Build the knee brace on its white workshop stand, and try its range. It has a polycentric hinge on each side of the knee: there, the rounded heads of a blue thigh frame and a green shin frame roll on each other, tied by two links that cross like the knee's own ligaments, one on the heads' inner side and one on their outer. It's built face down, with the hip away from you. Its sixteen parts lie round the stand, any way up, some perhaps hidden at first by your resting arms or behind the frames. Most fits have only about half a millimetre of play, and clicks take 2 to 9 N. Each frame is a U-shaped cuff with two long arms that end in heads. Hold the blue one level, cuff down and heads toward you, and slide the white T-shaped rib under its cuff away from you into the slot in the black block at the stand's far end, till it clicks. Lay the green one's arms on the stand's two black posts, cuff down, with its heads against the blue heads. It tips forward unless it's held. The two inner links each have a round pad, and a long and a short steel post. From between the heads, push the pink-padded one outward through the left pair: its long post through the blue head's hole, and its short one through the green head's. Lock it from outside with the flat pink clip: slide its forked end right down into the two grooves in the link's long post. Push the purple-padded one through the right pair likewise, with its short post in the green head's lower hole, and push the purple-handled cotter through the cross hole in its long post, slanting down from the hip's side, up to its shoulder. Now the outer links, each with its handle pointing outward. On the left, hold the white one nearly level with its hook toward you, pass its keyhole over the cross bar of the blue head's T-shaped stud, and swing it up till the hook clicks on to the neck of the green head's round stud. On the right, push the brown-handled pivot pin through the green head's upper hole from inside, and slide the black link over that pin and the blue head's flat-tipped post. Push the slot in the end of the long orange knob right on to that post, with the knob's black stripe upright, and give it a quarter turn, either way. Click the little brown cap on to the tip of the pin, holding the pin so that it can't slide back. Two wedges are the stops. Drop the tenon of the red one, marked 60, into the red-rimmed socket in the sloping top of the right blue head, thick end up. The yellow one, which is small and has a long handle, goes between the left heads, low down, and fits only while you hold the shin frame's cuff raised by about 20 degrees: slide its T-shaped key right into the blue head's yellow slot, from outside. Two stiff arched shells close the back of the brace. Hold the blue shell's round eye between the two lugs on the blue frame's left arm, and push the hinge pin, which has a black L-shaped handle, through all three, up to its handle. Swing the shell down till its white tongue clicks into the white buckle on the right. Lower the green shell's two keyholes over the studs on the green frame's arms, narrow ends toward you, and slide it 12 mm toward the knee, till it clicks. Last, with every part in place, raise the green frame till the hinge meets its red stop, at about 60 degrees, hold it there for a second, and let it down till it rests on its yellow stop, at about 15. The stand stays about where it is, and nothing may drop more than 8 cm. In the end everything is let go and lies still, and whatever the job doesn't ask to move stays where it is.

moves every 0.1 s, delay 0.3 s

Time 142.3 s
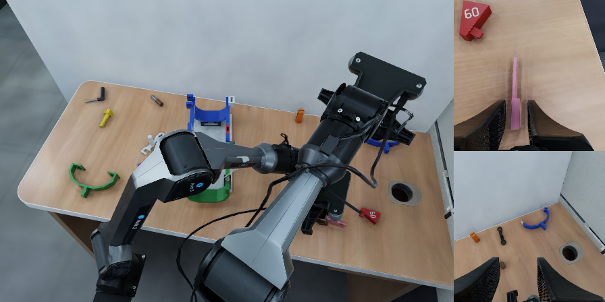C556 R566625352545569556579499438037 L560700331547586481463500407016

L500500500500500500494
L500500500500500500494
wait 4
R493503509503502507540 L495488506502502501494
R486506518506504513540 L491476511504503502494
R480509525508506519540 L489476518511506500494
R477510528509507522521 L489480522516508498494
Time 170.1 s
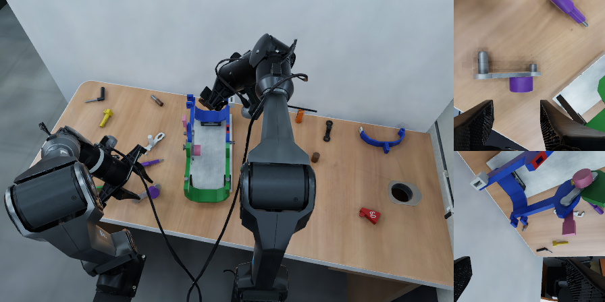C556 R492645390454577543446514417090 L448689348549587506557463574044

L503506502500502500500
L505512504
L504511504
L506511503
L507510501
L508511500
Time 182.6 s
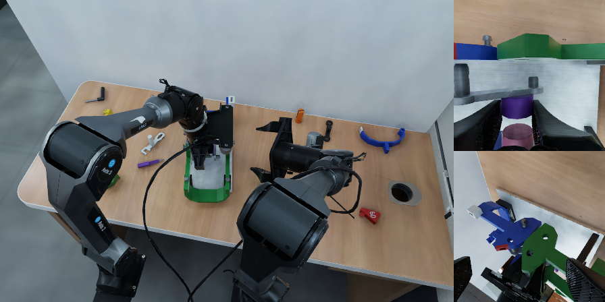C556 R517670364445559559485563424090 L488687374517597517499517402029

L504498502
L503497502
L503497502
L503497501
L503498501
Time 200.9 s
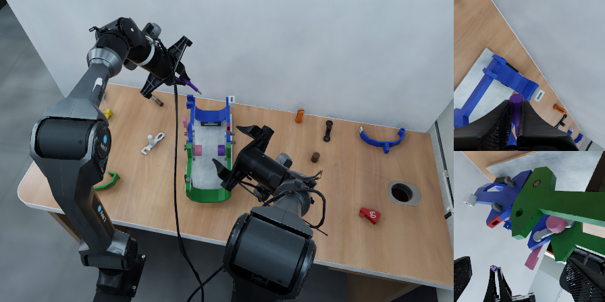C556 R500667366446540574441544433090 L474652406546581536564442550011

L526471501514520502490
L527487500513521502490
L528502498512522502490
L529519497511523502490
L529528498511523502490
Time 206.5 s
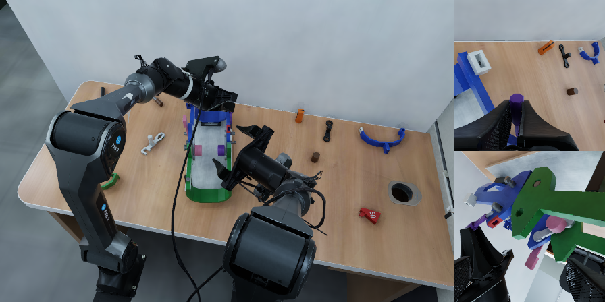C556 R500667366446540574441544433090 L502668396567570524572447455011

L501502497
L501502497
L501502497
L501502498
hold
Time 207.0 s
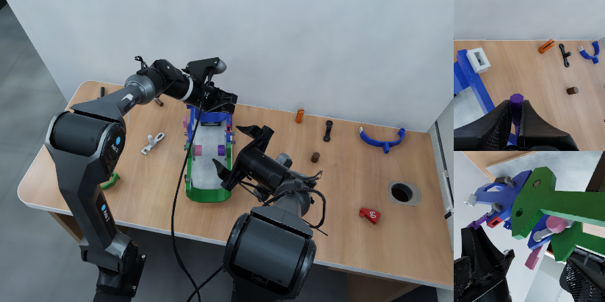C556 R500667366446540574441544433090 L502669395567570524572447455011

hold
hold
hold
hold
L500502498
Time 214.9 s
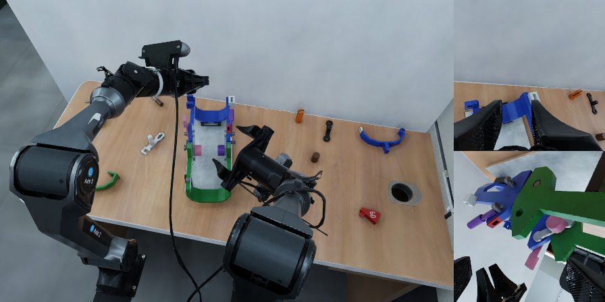C556 R500667366446540574441544433090 L479651404550558564586460469028

L450463502518479502500
L449462498518479502500
L448461496518479503500
L449460492518479503500
L449460488518479502500
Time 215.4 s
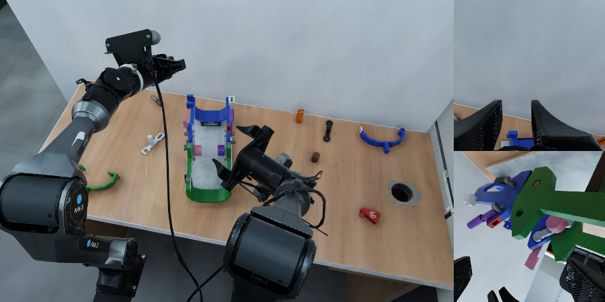C556 R500667366446540574441544433090 L462638407529542586592465486028

L449461483518479503500
L449461480518479503500
L450461476518479503500
L451461473517479503500
L455465471516480503500
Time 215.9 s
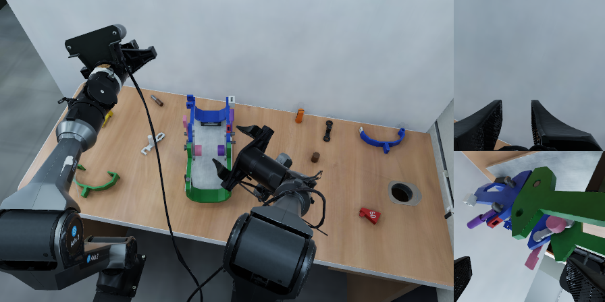C556 R500667366446540574441544433090 L441623403502520598594467505028

L459469470515481503500
L466475474512484503500
L480498486505489502500
L492520497499494501500
L498527502496497502500
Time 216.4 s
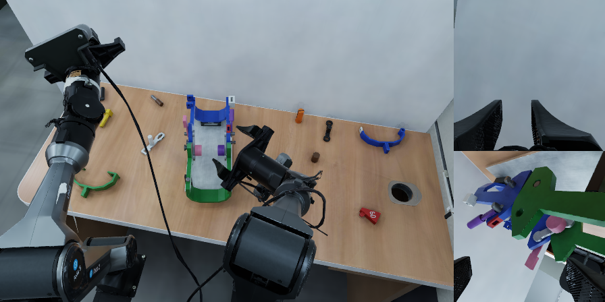C556 R500667366446540574441544433090 L426611395479502598592465520028

L505533507493500502500
L510536511492501503500
L512540512491502503500
L508528508494501502500
L509528506494502503500
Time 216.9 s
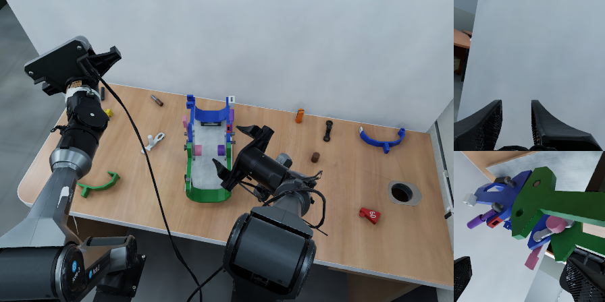C556 R500667366446540574441544433090 L423619394473505596590466527028

L511531506493502503500
L513538507491503504500
L509528505493502503500
L510528503493502503500
L512531502493502504500
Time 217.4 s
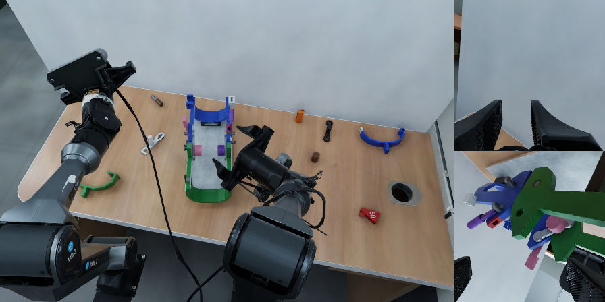C556 R500667366446540574441544433090 L428633398477516596591469527028

L514540501491503504500
L509530500493502504500
L509529498493502504500
L511530498493503505500
L514538497491504505500
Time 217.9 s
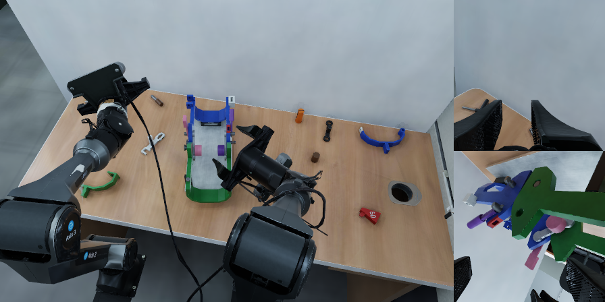C556 R500667366446540574441544433090 L433648399480529594593474527028

L509528497494503504500
L510528495494503505500
L511530493493503506500
L513537492491504507500
L508527493494503505500
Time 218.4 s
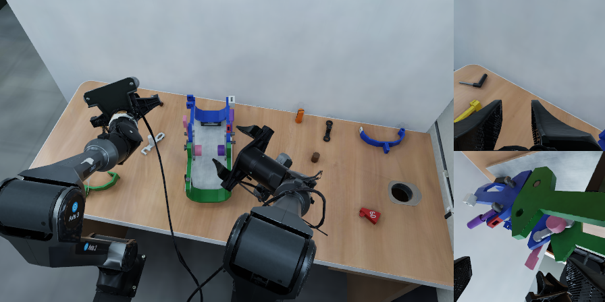C556 R500667366446540574441544433090 L437661398484539590594479526028

L507528491494504506500
L509529489493504506500
L510532488492505507500
L508526490494504506500
L505521490495503506500
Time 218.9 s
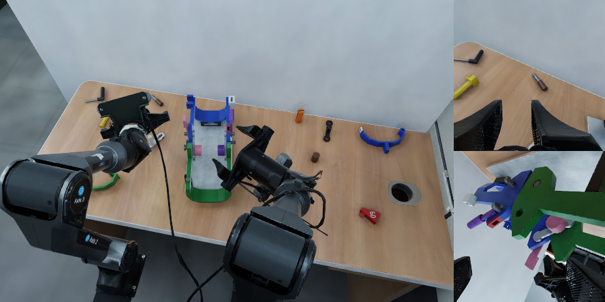C556 R500667366446540574441544433090 L442674395486549586596486524028

L505517491497503505500
L504515492497503505500
L503512493498503504500
L502509494498503504500
L502507495499503504500
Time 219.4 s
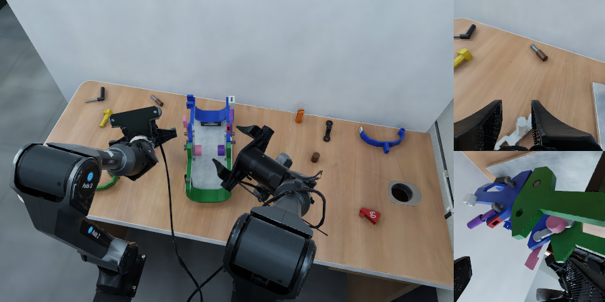C556 R500667366446540574441544433090 L445685391487558581598493521028

L502507495499503504500
L502507495499503504500
L502507496499503504500
L502505497500502504500
L501502498501502503500
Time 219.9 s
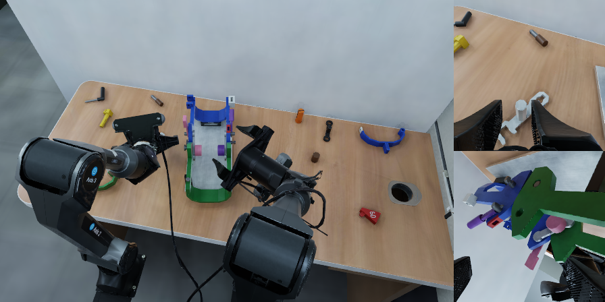C556 R500667366446540574441544433090 L446690389488561578598496519028

L500499499502501503500
L499499499502501502500
L499498500502501503500
L499499499502501503500
L500498500
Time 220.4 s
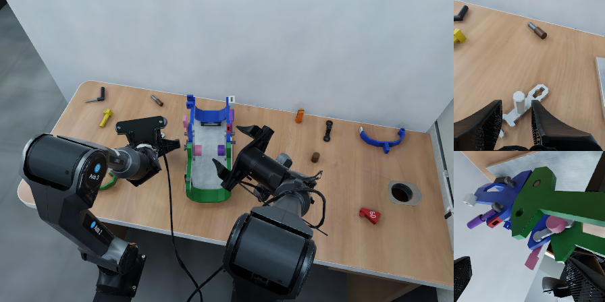C556 R500667366446540574441544433090 L447692388488562577598497518028

hold
hold
hold
hold
L499505505
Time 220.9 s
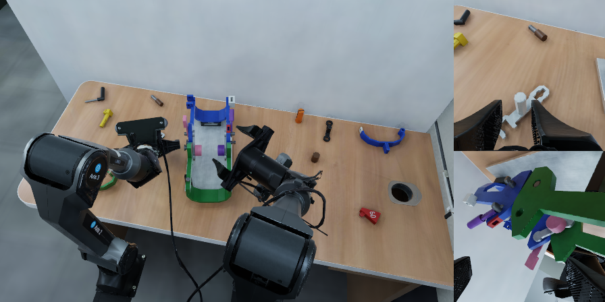C556 R500667366446540574441544433090 L446691388487561578598499518028

L498509510
L498507509
L498504512
L497503513
L497503514501498498500
L497501511
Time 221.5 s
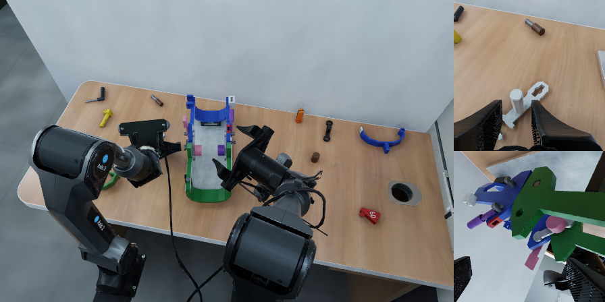C556 R500667366446540574441544433090 L447694389488562578599501515028

L497501510
L497502509
L497502510
L497502511
L497501510
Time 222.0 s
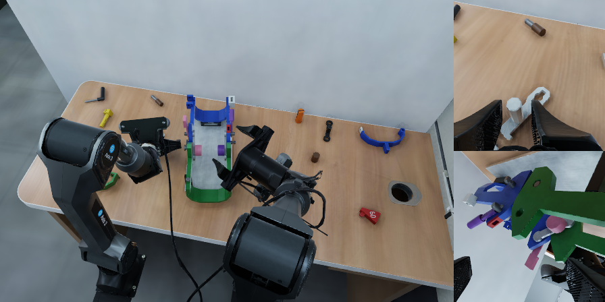C556 R500667366446540574441544433090 L446696392488562577599501515028

L497499508502498499500
L497497506
L497497505
L497497505
L498497504
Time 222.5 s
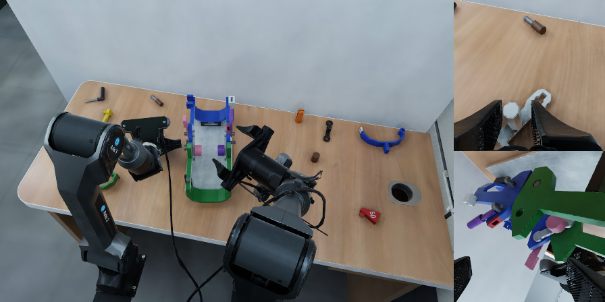C556 R500667366446540574441544433090 L446698394488562577599501515029

L498497503
L499498502
L499499501
hold
hold
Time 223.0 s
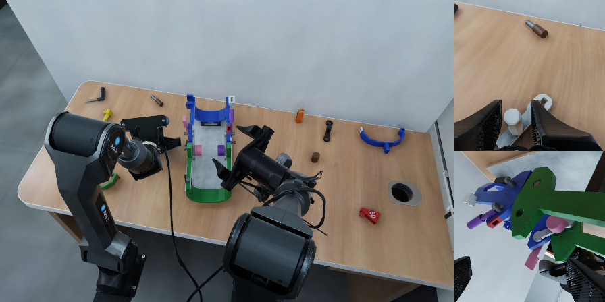C556 R500667366446540574441544433090 L446698395487561578599500516029

hold
L499500500500500500471
L499500500500500500471
L500500500500500500485
L501500500500500500490
L501500500500501500490
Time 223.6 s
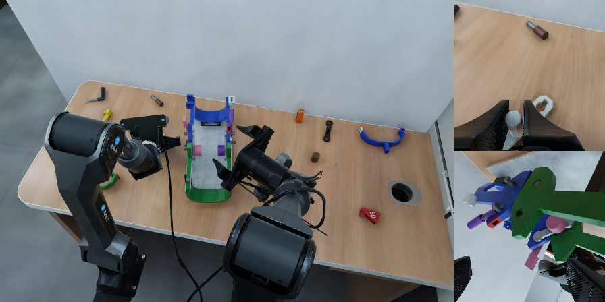C556 R500667366446540574441544433090 L445698395487561578599500517013

L500500500500500500490
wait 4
R489491506494498501500 L500497500
R479482511489495503500 L500493500
R478479513488496503500 L500492500
R475482516488498503500 L501489500
R471486518489499502500 L501487499
R470488520489500502500 L502487499
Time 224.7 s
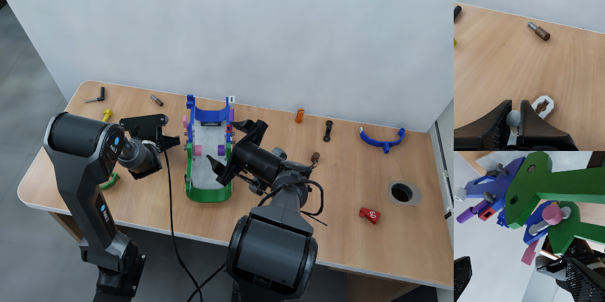C556 R495664367442544569443538427090 L445697395486561578598500517010

R469500519489501501500 L501489498499501499490
R468509518490502501500 L501492498499500498490
R468516517491502500500 L501493497498500497490
R481510513495502500500 L499496496498499495490
R493503509 L498498495497498494490
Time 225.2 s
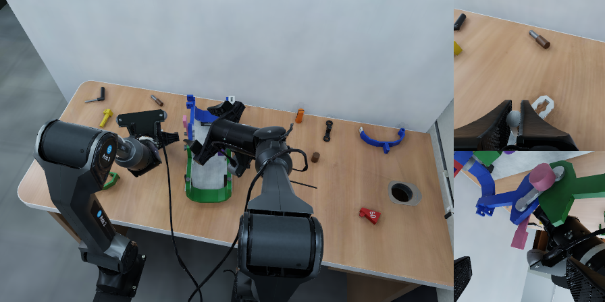C556 R481660374437551559444523420090 L445693395486561578598500518010

R500497506 L498499494497497493490
R502496506 L499500493497497493490
R502496506 L499500493497497492490
R503496506 L498501493497497492490
R502497504 L499501492497497492490
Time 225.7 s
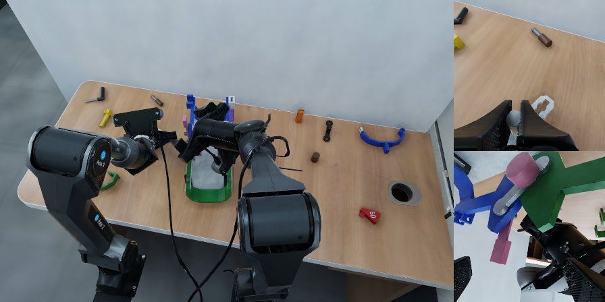C556 R474664376437555554445517419090 L444692394488564576598495520010

R501498502 L499501491497497492490
R501499501 L500501490496497492490
L500502490496497493490
L500502489496497493490
L499502489496497493490
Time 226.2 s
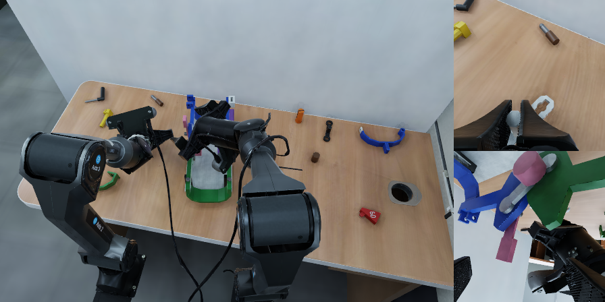C556 R475664377438555556443518420090 L442692392490567573596487526010

L499502489496497492490
L500502489496497492490
L501502489496497492490
L501502489496497492490
L501502488496497492490
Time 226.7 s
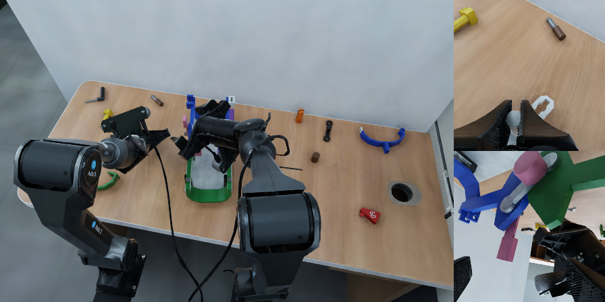C556 R475664377438555556443518420090 L441693389492571570593480531010

L501502488496497492490
L501502488496497492490
L501502488496497492490
L502501487496496491490
L502501486496496491490
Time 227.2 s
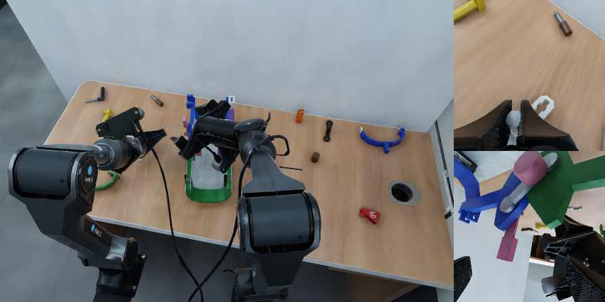C556 R475664377438555556443518420090 L441693387495574567589473536010

L502501484495495489490
L502501482494494488490
L504501480493494487490
L505500478493493486490
L506500477492493486490
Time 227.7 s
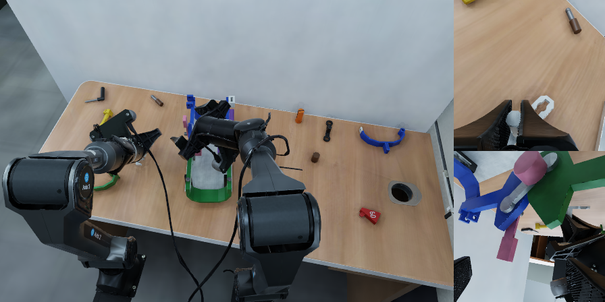C556 R475664377438555556443518420090 L439693382499578563582464545010

L505500476491493486490
L505500476491493486490
L506500475492493486490
L508499472491492484490
L510498469490490482490
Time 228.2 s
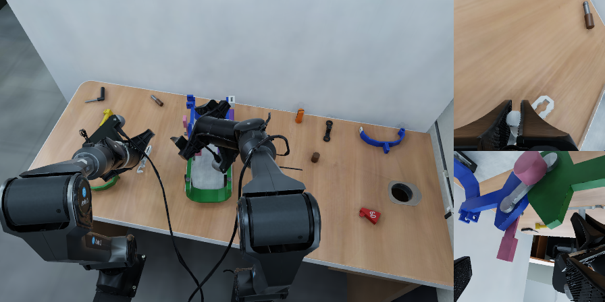C556 R475664377438555556443518420090 L440693376506582557569455557010

L515498472489490479490
L520500476489491478490
L528502487490495477490
L534502497491497476490
L537501506492498475490
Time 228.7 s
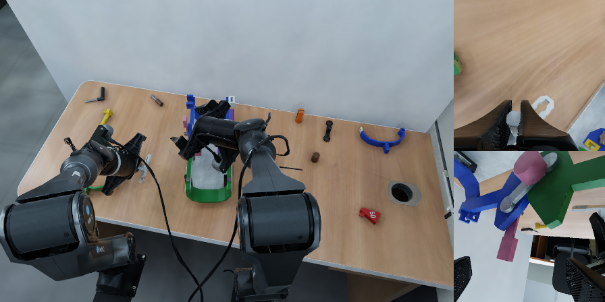C556 R475664377438555556443518420090 L441692367517585549550450571010

L536499512493497474490
L535497516495497474490
L532496516496497476490
L525495512498498482490
L520494512499498484490
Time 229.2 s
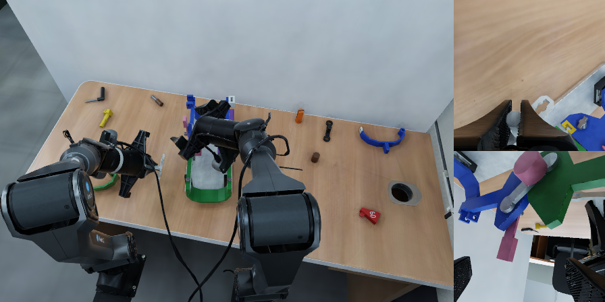C556 R475664377438555556443518420090 L452693368539582542527446580010

L519494511500499486490
L518494511500500487490
L516494509500500489490
L514494507500500490490
L515495505501501491490
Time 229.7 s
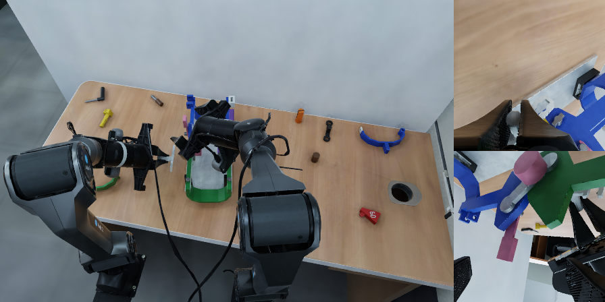C556 R475664377438555556443518420090 L459692373553573543509445583010

L516495504501501492490
L516495503501502493490
L515495502501502494490
L512495501501502495490
L510495500501503496490
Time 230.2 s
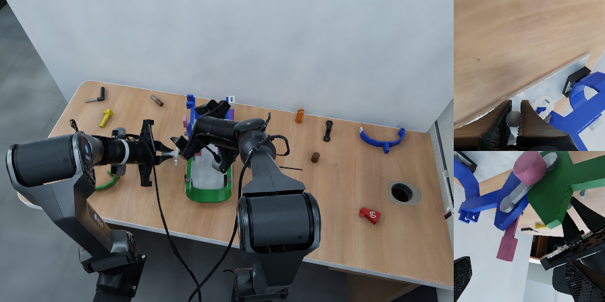C556 R475664377438555556443518420090 L462692377558568545501445583010

L509496499501503497490
L509496498501503497490
L509496498501503497490
L508496498501503497490
L507497498500502497490
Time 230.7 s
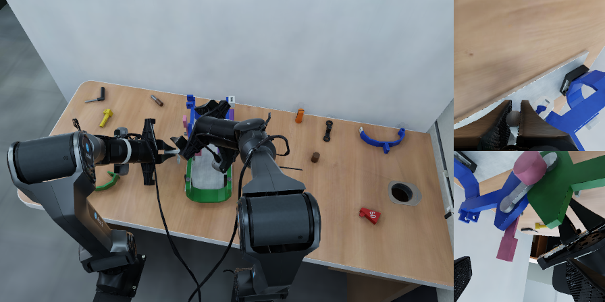C556 R475664377438555556443518420090 L463692377559567545500445583010

L504498499
L502499499
hold
hold
hold
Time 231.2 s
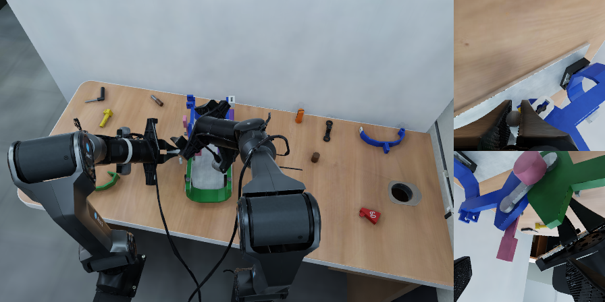C556 R475664377438555556443518420090 L465691377562565544500444583010

L502500501
L503501501500500501490
L503501501
hold
L498501502
L498501502
L498501502
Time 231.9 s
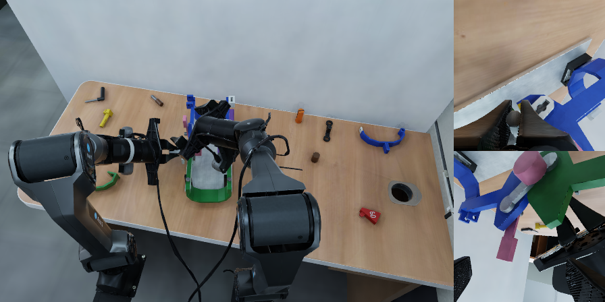C556 R475664377438555556443518420090 L466691377563565543501444583010

L498501501
L498501501
L498501501
hold
hold
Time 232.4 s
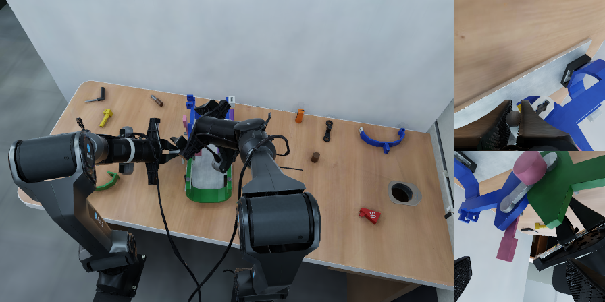C556 R475664377438555556443518420090 L466691377562565543501444583010

hold
L501500500
L502500500
L504500500
L505500500
L504500500
L503499499
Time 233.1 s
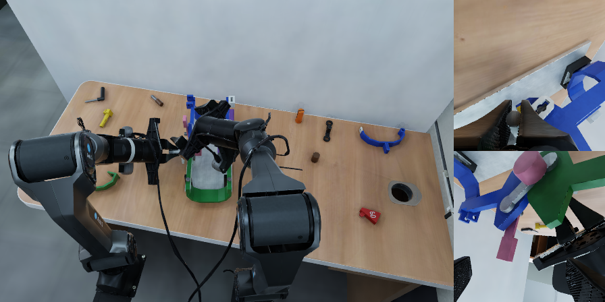C556 R475664377438555556443518420090 L466691377561566544500444583010

L503499498
L503499498
L503499498
L503499498
L503499498
L503499498
L503499498
L503499498
L503499498
L502499498
L502499499
L502499499
L502499499
L502499499
L502499499
L502499499
L502499499
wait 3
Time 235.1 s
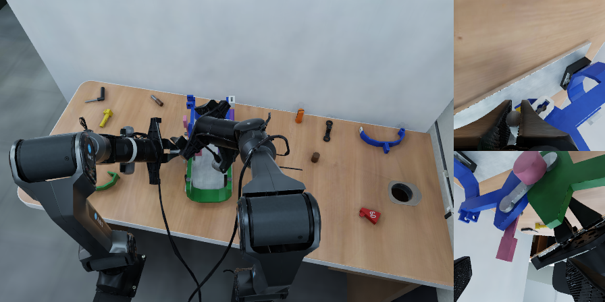C556 R475664377438555556443518420090 L467691378560566544500444583010

hold
L501499499
L501499498
L501499498
L500498497
L500498497
L500498497
hold
L498500500
L498501500
L498501500
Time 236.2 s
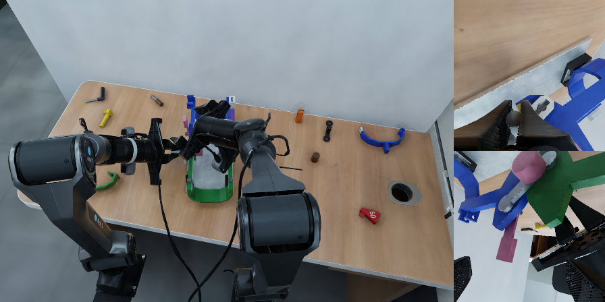C556 R475664377438555556443518420090 L468690377561566544500444583010

L498500500
L498500500
hold
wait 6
L502501501
L505501501
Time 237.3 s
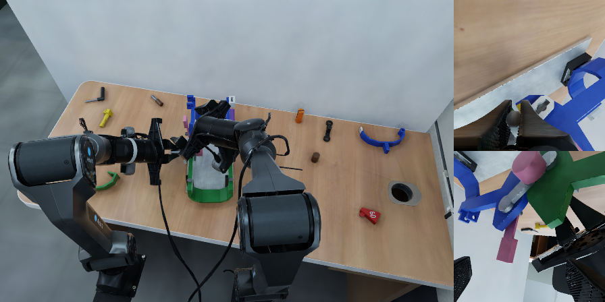C556 R475664377438555556443518420090 L468690377561566544500444583010

L507501501
L506501501
L504501501
L502501501
L502501501
L502501501
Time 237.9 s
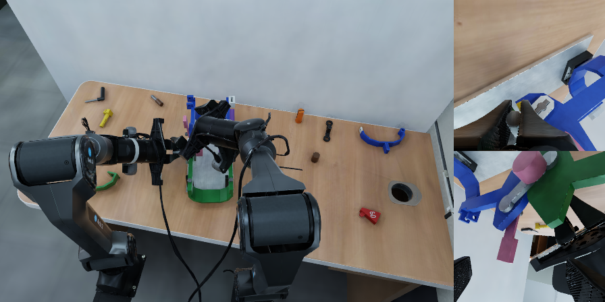C556 R475664377438555556443518420090 L469690376562566544500444583010

L502501501
hold
hold
hold
hold
hold
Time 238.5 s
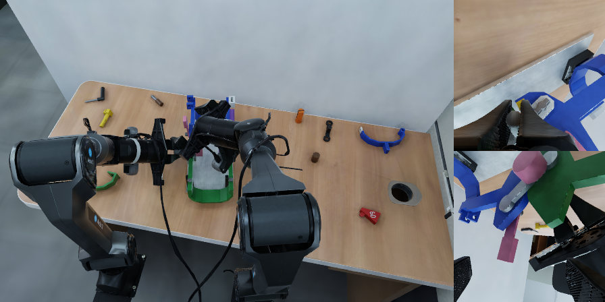C556 R475664377438555556443518420090 L470690376561566544501444583010

L498500501497498500490
L498499500493498500490
L498498500490498499490
L499498500489499500490
L499498500489500500490
L499498500489500500490
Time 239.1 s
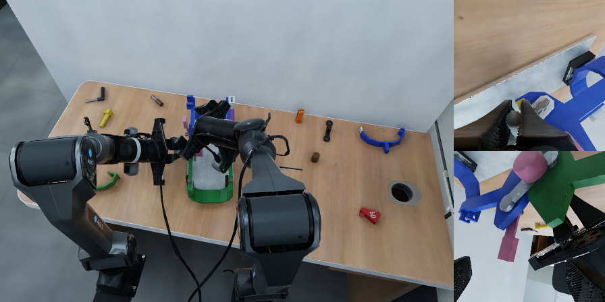C556 R475664377438555556443518420090 L470690376561567542499447585010

L499498500488500499490
L499499500487499499490
L498500500490499499490
L499500500494499499490
L499501500497500499490
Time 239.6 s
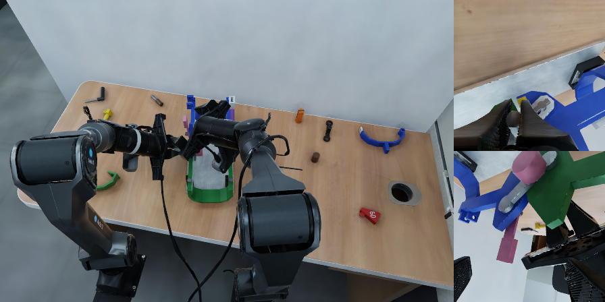C556 R475664377438555556443518420090 L470689376561572533499459591010

L499501501
L499501501
hold
hold
hold
